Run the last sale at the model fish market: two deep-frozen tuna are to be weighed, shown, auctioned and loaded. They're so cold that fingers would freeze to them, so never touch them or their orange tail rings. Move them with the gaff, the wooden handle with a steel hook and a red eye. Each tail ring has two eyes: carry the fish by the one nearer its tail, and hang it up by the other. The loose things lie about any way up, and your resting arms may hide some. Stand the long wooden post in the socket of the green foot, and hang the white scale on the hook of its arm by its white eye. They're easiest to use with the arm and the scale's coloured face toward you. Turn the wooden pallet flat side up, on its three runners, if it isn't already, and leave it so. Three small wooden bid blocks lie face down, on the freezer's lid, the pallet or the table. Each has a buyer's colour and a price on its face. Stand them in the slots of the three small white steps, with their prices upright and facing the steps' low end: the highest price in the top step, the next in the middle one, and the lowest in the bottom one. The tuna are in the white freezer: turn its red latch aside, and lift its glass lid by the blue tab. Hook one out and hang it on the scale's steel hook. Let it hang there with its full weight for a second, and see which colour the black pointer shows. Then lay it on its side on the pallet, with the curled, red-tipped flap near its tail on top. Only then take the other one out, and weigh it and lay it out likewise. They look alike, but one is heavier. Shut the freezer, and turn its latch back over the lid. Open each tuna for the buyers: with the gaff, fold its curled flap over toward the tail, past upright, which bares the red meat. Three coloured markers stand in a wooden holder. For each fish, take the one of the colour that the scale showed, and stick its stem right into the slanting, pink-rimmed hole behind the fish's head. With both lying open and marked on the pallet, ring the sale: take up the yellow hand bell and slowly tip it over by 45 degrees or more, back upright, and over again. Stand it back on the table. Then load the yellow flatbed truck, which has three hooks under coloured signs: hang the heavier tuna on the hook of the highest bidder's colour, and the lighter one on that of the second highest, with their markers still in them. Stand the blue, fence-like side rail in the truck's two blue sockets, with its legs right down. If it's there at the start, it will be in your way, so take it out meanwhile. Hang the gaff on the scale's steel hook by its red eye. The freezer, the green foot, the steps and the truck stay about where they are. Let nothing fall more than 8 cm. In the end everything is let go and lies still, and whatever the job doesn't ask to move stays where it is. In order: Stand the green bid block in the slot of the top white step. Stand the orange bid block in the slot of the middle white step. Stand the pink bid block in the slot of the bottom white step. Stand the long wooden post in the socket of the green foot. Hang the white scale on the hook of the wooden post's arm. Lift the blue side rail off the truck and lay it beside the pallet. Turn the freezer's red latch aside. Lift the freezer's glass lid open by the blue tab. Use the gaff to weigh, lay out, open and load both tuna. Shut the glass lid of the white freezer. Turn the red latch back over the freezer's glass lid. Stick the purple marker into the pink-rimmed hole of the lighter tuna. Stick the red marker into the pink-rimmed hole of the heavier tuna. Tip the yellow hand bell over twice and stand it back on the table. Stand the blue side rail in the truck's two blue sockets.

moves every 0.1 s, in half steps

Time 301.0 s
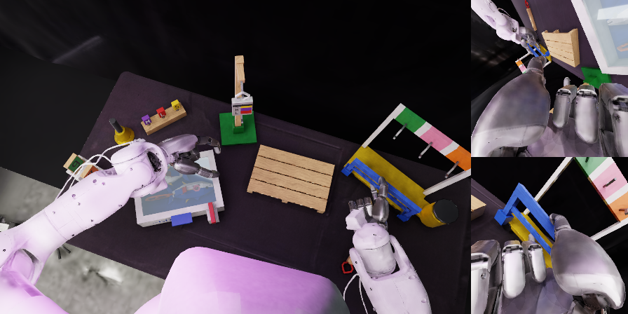C570 R592735318506498600503400497054e597694197 L482720327571567477501532595064e384677259

R500500500500500500460
R500500500500500500460
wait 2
R500488500
R500478500
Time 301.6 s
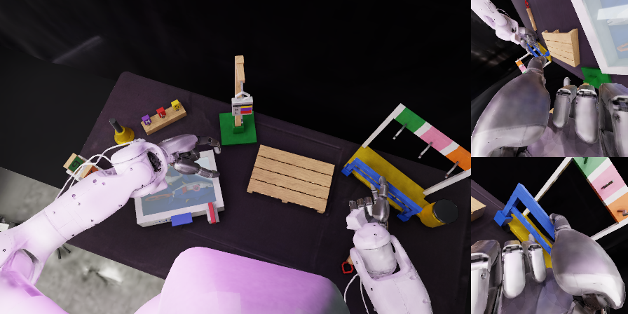C570 R592734318506498600503400497054e598694197 L482720327571567477501532595064e384677259

R500474500
R500472500
R500472500
R502474500
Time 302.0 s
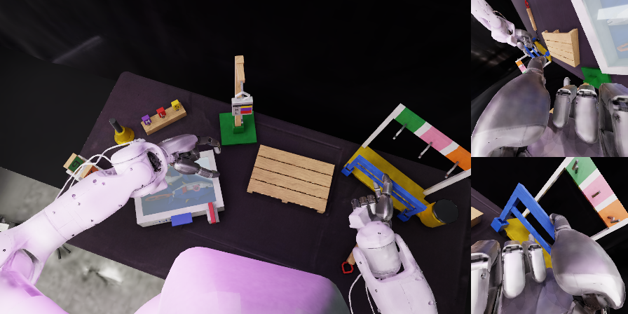C570 R592728318506498600503400497054e599693197 L482720327571567477501532595064e384677259

R502480500
R500492500
hold
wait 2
R496498501500500502490e500498500
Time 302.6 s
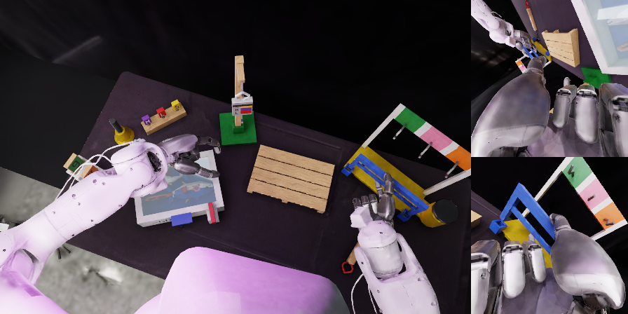C570 R592726318506498600503400497054e599692196 L482720327571567477501532595064e384677259

R486494503505498511490e500500500
R471490507511498522490e498504499
R459484508518500531490e494508499
R453478509522502540490e494510499
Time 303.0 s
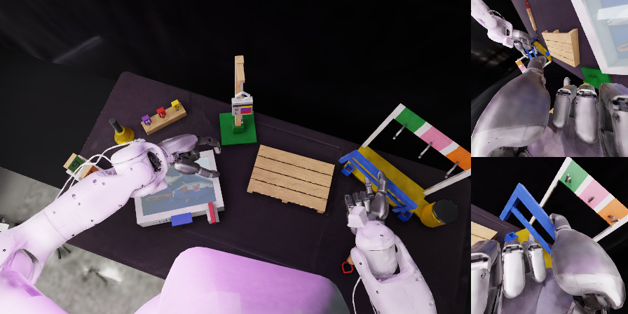C570 R585723320507488599523404487054e598693196 L482720327571567477501532595064e384677259

R452472507524506550490e492510500
R454466505526510556490e489512498
R462464503527514559490e489514498
R473468498526520564490e489514497
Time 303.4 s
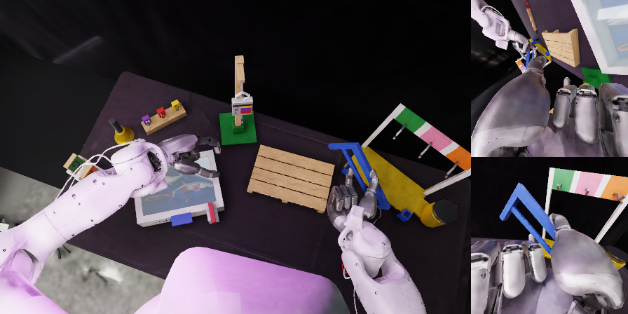C570 R577717320521476595555423469054e597695196 L482720327571567477501532595064e384677259

R484474492522524567490e487514497
R492482485518530566490e486514495
R502494481513534565490e487514497
R507508476510536566490e486514495
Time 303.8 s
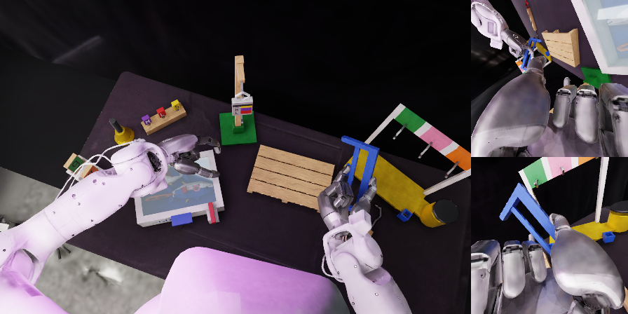C570 R576715316557486581575469442054e594699195 L482720327571567477501532595064e384677259

R507522470503536563490e486512495
R506532466498536558490e488512495
R504536464494534551490e489512497
R497538464490530546490e489510497
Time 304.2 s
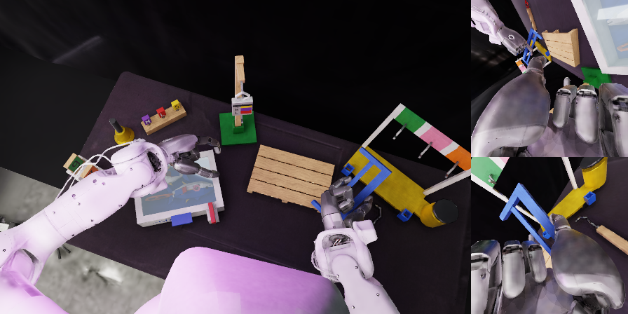C570 R577721309575513564565495425054e591701194 L482720327571567477501532595064e384677259

R494538465489528540490e491508496
R493534469491522531490e493506498
R492524475493514520490e495504495
R496514484495508512490e498504499
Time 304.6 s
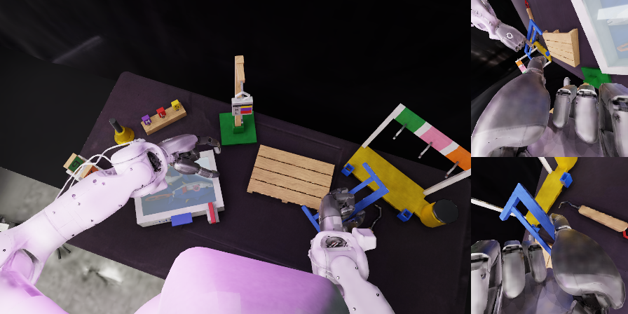C570 R575729302579536550552504415054e590702193 L482720327571567477501532595064e384677259

R499506494499504504490e498502500
hold
hold
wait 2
R481530480494508516490e486512493
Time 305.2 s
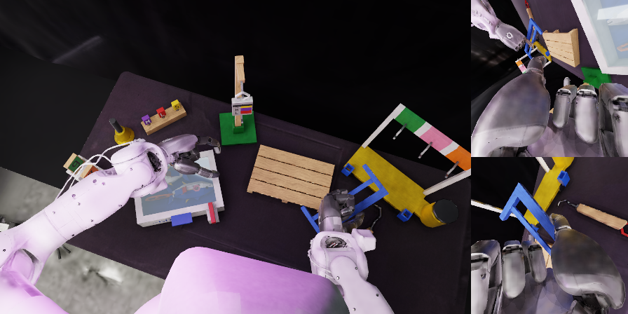C570 R574731300579540547549505413054e588704192 L482720327571567477501532595064e384677259

R434594430475528551490e455534476
R395630388460540573490e431546463
R407598403465532558490e443534467
R459538458485514524490e474514486
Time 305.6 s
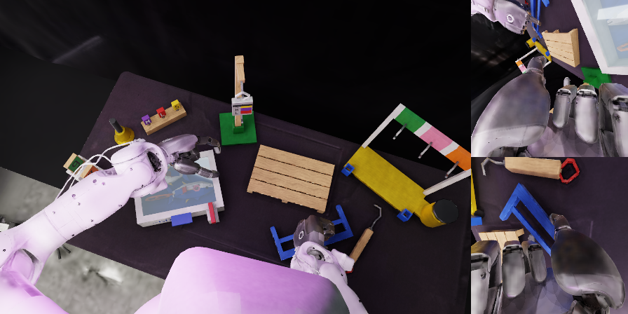C570 R557751283562576517528499404054e578710187 L482720327571567477501532595064e384677259

R494504493
hold
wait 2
R498504500
R498506500
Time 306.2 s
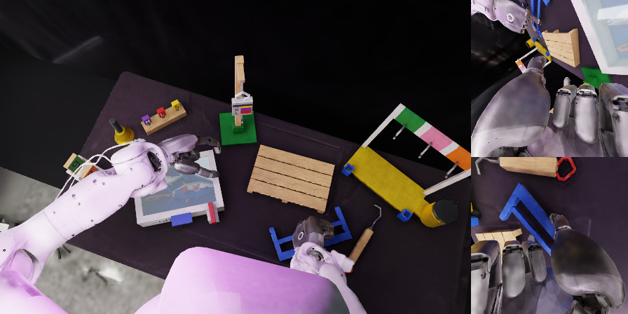C570 R556751282561578516526499404054e577711186 L482720327571567477501532595064e384677259

R500506500
R500506500499498502490
R500506500e486506491
R500506498e483508490
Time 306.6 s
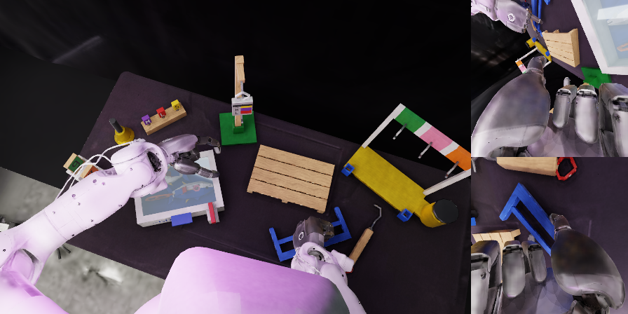C570 R556753282560578516527499404054e576711185 L482720327571567477501532595064e384677259

R498508499
R500506500
hold
R500504500
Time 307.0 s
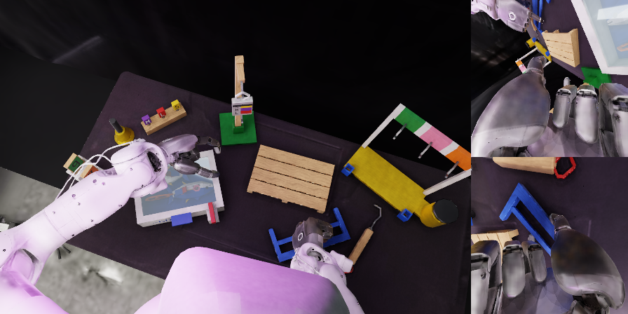C570 R556754281560578516527499404054e575712185 L482720327571567477501532595064e384677259

R500506502
hold
hold
hold
hold
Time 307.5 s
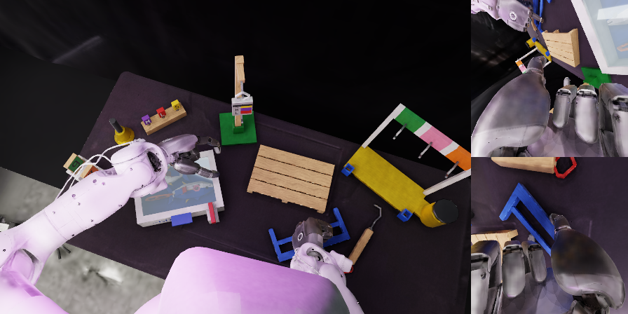C570 R556755282560578516527499404054e575712185 L482720327571567477501532595064e384677259

R500500500500500502524
R500500500500500502524
R500500500500500500517
hold
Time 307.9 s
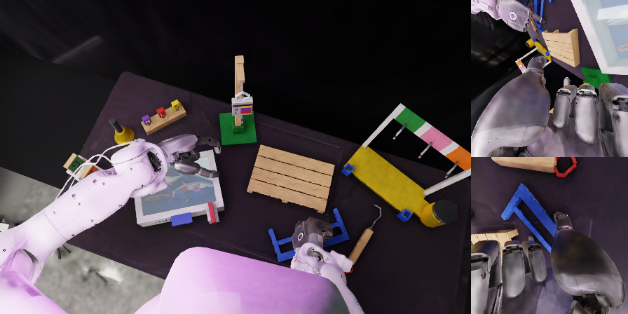C570 R556755282560579516527499404071e575712185 L482720327571567477501532595064e384677259

hold
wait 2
R491490498
R485482495
R483480496
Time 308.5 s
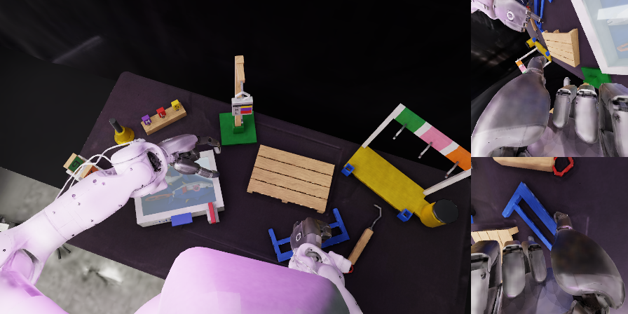C570 R554753281560579516527499404071e575712185 L482720327571567477501532595064e384677259

R485480495
R485480495
R485480495
R491488498
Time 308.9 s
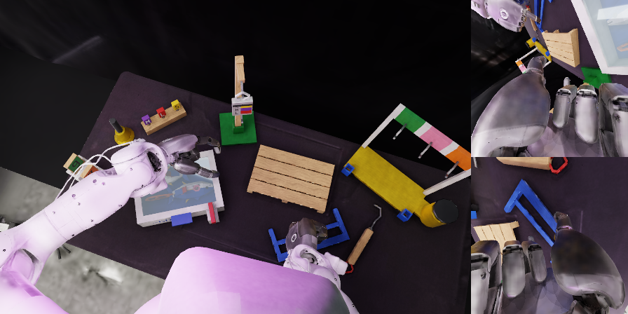C570 R550748280560579516527499404071e575712186 L482720327571567477501532595064e384677259

hold
hold
hold
L501500498502502500500e500500500
L508500492510510500500e499496502
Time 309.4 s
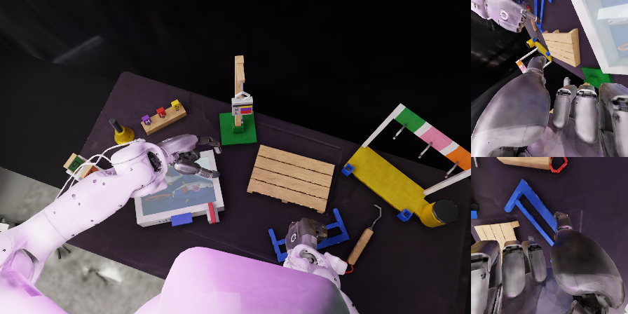C570 R550748280560579516527499404071e575712186 L482720326571567477503530595064e384676259

L514502482519522502500e499492506
L516504473526532504500e500490508
L517510461530540505500e500488508
L514514447530548505500e500488508
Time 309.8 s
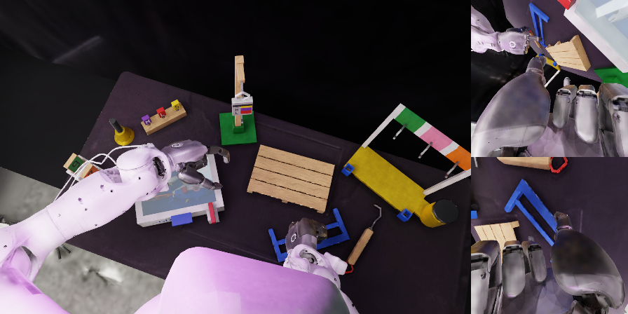C570 R550748280560579516527499404071e575712186 L485721320563573474523513596064e384674260

L508520438529554508500e500486508
L498528431525556510500e498484511
L487532429521556511500e498486509
L480534433515552511500e499488506
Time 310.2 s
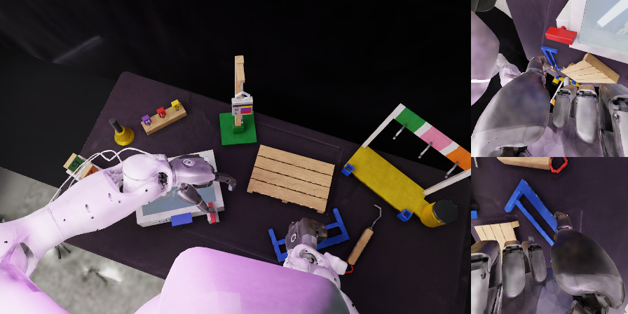C570 R550748280560579516527499404071e575712186 L484728304543583465565499576064e384671262

L476530442511542510500e499488506
L477522456508532508500e499490502
L486514475503520505500e500496502
L494506491500508502500e500498502
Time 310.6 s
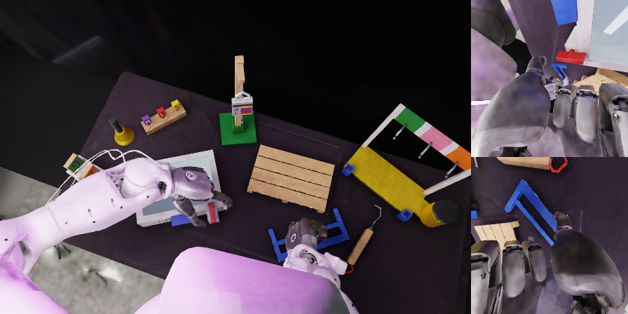C570 R550748280560579516527499404071e575712186 L480732296531587462579499562064e384670263

hold
hold
hold
hold
L500506500500500500460
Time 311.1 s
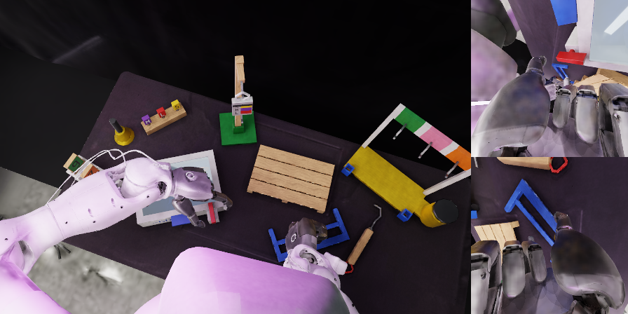C570 R550748280560579516527499404071e575712186 L480733296531587461579499561052e384670263

L500512500500500500460
L500518498500500500485
L500522498
L502522500
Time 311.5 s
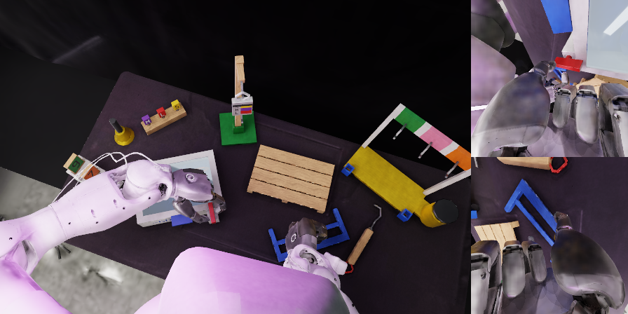C570 R550748280560579516527499404071e575712186 L480737296531587462579499561023e384671263

L502522500
L500518498
L500516498
L506508501500494500500
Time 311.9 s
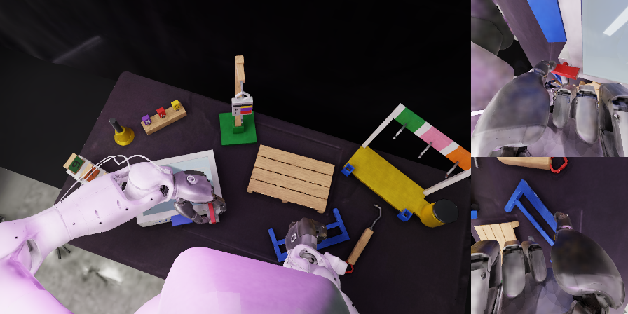C570 R550748280560579516527499404071e575712186 L480741296531587462579499562023e385673263

L512502499500486500500
L508500500500482500500
L506500501500482500500
L504500501500482500500
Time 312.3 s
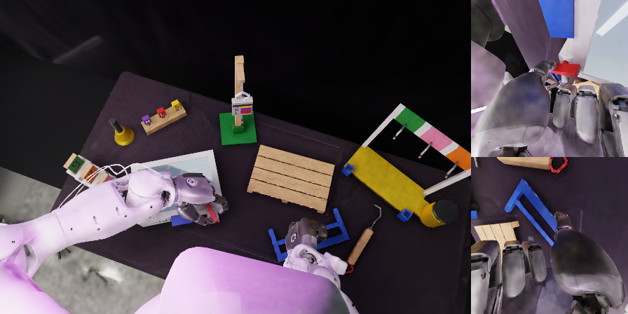C570 R550748280560579516527499404071e575712186 L482741296535587466570499572023e384672262

L504500501500482500500e493488496
L504500501500482500500
L504498501500484500500
L504500501500484500500
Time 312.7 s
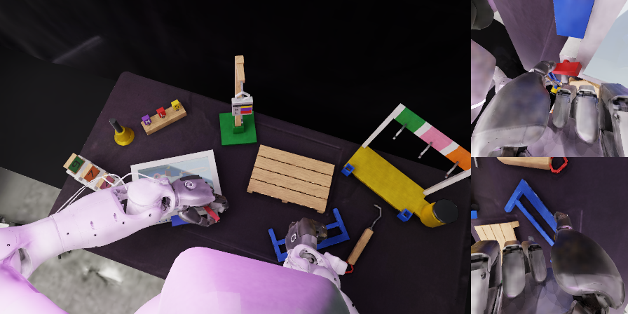C570 R550748280560579516527499404071e575712186 L483741296539587471560499580023e383671261

L505500503500482500500
L503500503500482500500
L503500505500482500500
L503500505500482500500
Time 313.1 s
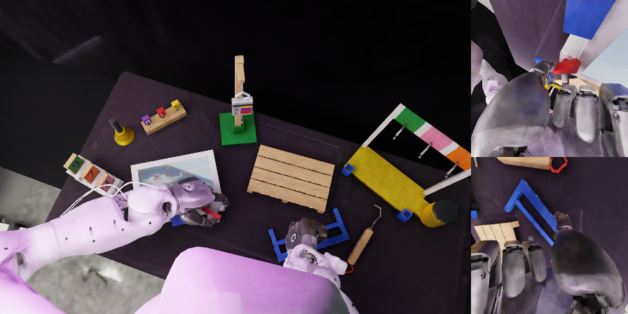C570 R550748280560579516527499404071e575712186 L484741297543587477548499588023e382671259

L501500504500482498500
L499500504500482498500
L499500506500482500500
L499500506500482500500
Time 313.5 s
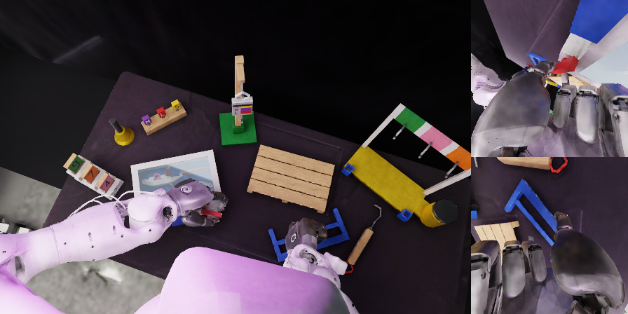C570 R550748280560579516527499404071e575712186 L484741298546587483537499593023e381671258

L499500504500482500500
L497500505500482500500
L497500505500482500500
L497500505500482500500
